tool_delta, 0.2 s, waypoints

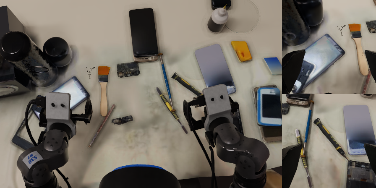R 149 856 155, -21 68 70, 96 2 26, 82. L -170 863 151, 6 65 76, 100 -2 -7, 82. Camera 958, 0 98 19, 100 0 0

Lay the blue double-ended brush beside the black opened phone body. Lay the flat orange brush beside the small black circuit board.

R501490511501496500500 L501513509499497500500
